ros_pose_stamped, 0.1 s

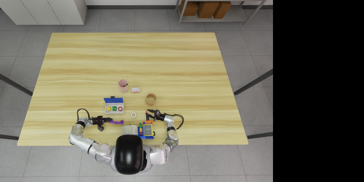R 294 -111 63, 38 91 -15, -92 39 3, 27. L 233 159 82, 20 -88 -44, 0 -44 90, 12. Camera 14 -26 1101, 40 0 -92, 0 -100 0
right_pose: {position: {x: 0.2943, y: -0.1114, z: 0.0635}, orientation: {x: -0.410, y: 0.636, z: 0.370, w: 0.539}}
right_gripper: {position: 0.0267}
left_pose: {position: {x: 0.2333, y: 0.1588, z: 0.0817}, orientation: {x: 0.846, y: 0.053, z: 0.084, w: 0.524}}
left_gripper: {position: 0.0117}

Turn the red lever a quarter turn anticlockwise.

right_pose: {position: {x: 0.2913, y: -0.1181, z: 0.0653}, orientation: {x: -0.412, y: 0.633, z: 0.372, w: 0.539}}
right_gripper: {position: 0.0278}
left_pose: {position: {x: 0.2394, y: 0.1317, z: 0.0806}, orientation: {x: 0.809, y: 0.064, z: 0.090, w: 0.578}}
left_gripper: {position: 0.0047}
